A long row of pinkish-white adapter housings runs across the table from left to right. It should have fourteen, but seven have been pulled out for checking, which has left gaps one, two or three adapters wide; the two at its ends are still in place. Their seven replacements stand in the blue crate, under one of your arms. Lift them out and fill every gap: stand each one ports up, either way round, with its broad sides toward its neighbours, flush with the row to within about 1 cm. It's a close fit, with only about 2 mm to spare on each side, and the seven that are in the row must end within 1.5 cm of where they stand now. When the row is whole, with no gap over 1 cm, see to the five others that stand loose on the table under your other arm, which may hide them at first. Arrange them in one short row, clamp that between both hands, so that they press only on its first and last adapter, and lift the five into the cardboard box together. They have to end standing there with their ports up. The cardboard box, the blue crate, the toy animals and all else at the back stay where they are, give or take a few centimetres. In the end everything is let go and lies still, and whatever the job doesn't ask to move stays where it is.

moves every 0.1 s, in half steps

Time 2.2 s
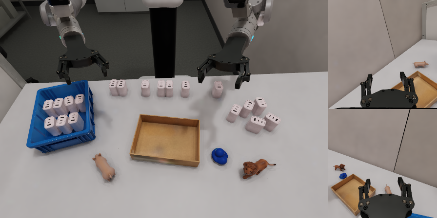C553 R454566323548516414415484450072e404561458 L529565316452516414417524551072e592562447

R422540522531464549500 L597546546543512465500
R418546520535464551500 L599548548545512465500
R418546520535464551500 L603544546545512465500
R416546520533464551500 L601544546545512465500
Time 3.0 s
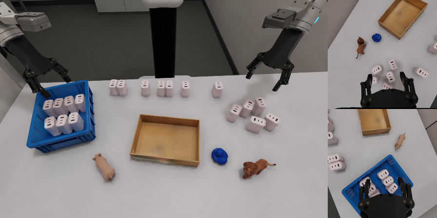C553 R422588335543586472474482405072e383531433 L569588338466586461442513580072e615533439

R430536515531466545500 L597544540543510467500
R436538515531466543500e516420418 L593542538543510469500
R446528509523474535500 L571532530533508477500
R446520509519478532500e513426444 L550522519522504482500
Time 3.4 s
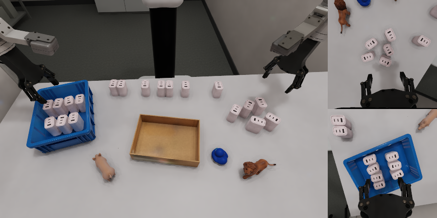C553 R411596339522597497498497400072e386521420 L586596345483598488449502586072e615526431

R470508503510490516500 L526512511512502490500e498476480
R490498498502498506500 L506504500e502480490
L506498496
hold
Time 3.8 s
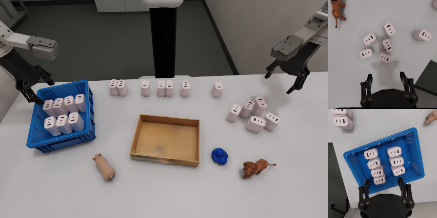C553 R408596339518598500501500400072e387516417 L588597346485598491449500586072e615523428

hold
hold
R522512514502490486485
R545522529503482472485
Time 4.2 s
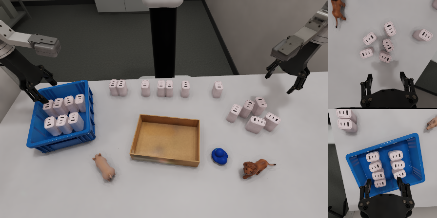C553 R412597341524597502506500400063e387517417 L588597346485598491449500586072e615523428

R563538545505476460491
R575548554507472452500e510524498
R551562539507482466500e520522486
R520570520504492488500
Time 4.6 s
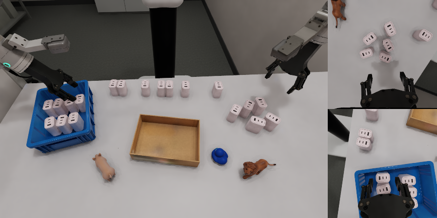C553 R423606349548587510521499402058e389522417 L588597346485598491449500586072e615523428

R508542508
R506514504
hold
hold
R502518498
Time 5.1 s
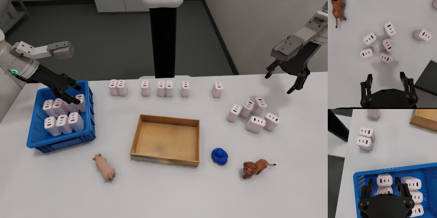C553 R424610349548587511522500402058e391524416 L588597346485598491449500586072e615523428

R504536496
R502544500
R500542504
R498524504500500500473
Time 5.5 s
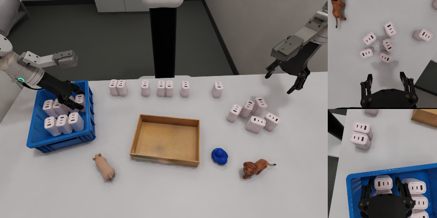C553 R425617349549586510522499402054e394527414 L588597346485598491449500586072e615523428

R500510504502500500473e504494492
R498504500500500500483e502492492
R498502500500498502489
R498502500500500502489
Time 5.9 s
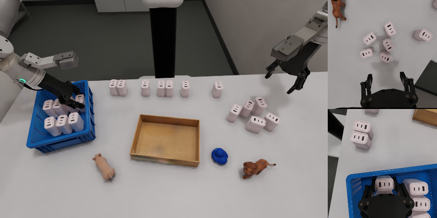C553 R425618349549586511522500402043e394526413 L588597346485598491449500586072e615523428

R498502500500500500489
R500472502
R500442502
R500404496
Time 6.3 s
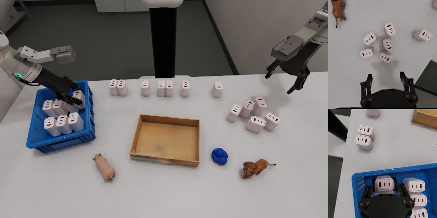C553 R424611350549587512522501402043e391522415 L588597346485598491449500586072e615523428

R504386494
R542404499498502500490
R580428506498504500490e476454511
R614464516498504498490e490468502
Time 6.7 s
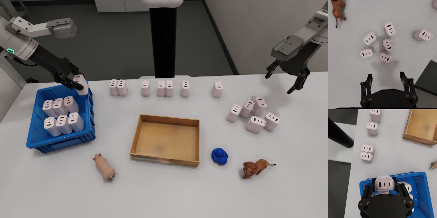C553 R435595350549587509518500402043e386515418 L588597346485598491449500586072e615523428

R622490521498504500490
R632504525500504498490
R638504525500506498490
R637504527502506498490
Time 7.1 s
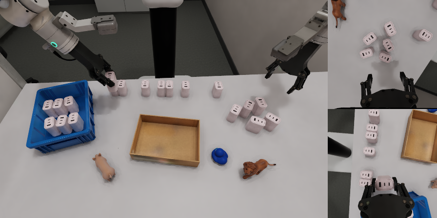C553 R460595353549587505512499401043e388515415 L588597346485598491449500586072e615523428

R639504527502504498490
R638504525500504498490
R637502527500506498490
R639502527502506498490
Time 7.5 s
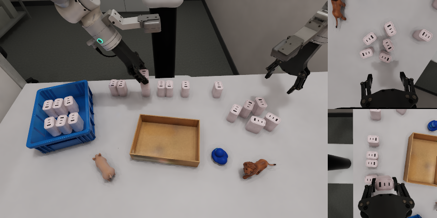C553 R487596357549587502506499400043e397520408 L588597346485598491449500586072e615523428

R639504527502504498490
R637504527502506498490
R635504527502506498490
R636504525500506498490
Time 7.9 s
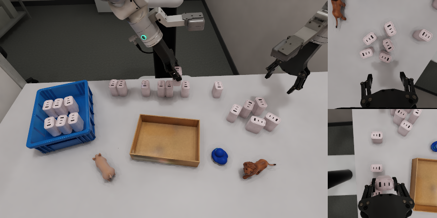C553 R514597361549587499500499400043e413527401 L588597346485598491449500586072e615523428

R636504525500508498490e598548482
R626514525502506498490e598544490
R614524522
R578530516502502500490
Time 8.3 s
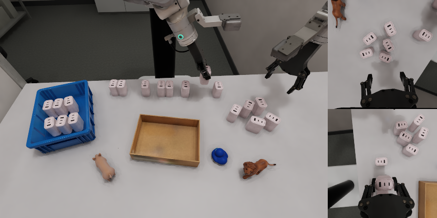C553 R538601365550586498497500400043e431534399 L588597346485598491449500586072e615523428

R552530511
R522520502
R508508502
hold
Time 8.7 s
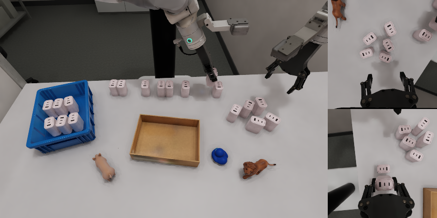C553 R542604366550587498496500400043e437536399 L588597346485598491449500586072e615523428

hold
hold
R498524500
R496548498
R498560500
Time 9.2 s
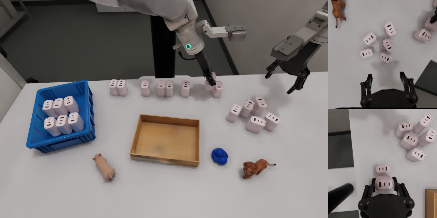C553 R542609365550586498496500400043e437538400 L588597346485598491449500586072e615523428

R502558502
R508550502
R508546502
R504526502
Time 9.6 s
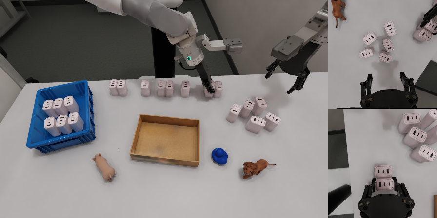C553 R543619365550587498496500400043e441541402 L588597346485598491449500586072e615523428

R500510502
hold
hold
R500500500500498500515
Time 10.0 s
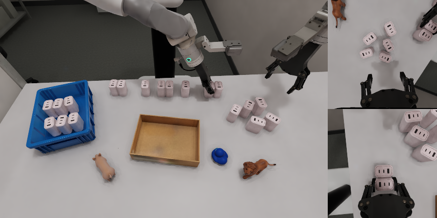C553 R543619365550587498496500400044e441541402 L588597346485598491449500586072e615523428

R500500500500498500515
R500500498500500500512
hold
hold
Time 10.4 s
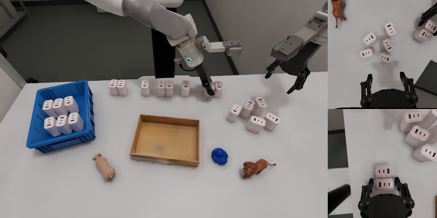C553 R543619365550587499497500400057e441541402 L588597346485598491449500586072e615523428

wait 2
R500468500
R500438500
R480414496498498498500
R456410493498496500500
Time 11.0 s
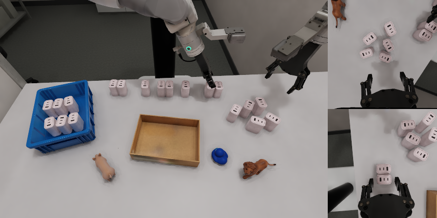C553 R541608365550587499498500400057e436537400 L588597346485598491449500586072e615523428

R410442484500492502500
R384476482500488504500
R362502477498490508500
R364500479498490506500
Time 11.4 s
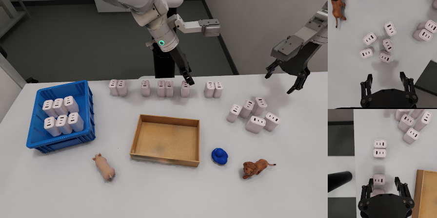C553 R518602362547588502506500400057e419528399 L588597346485598491449500586072e615523428

R364500479498490506500
R362502479498488506500
R364502481500488506500
R362502479500490506500
